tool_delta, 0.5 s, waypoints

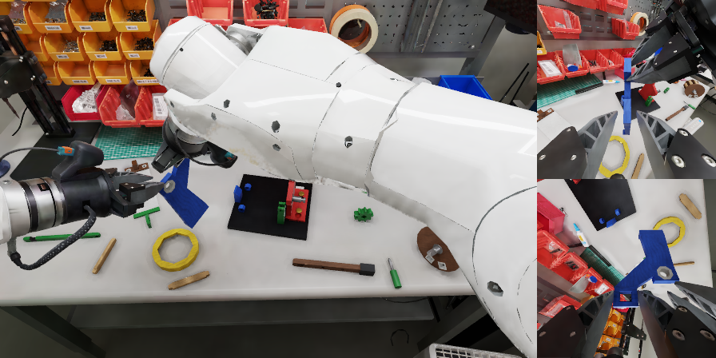R -162 393 437, -34 79 51, -56 26 -79, 34. L -207 431 377, 59 49 64, 78 -15 -61, 27. Camera 672, 0 74 67, 100 0 0

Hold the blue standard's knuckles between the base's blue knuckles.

R499501500500500500466 L497504509499501499501
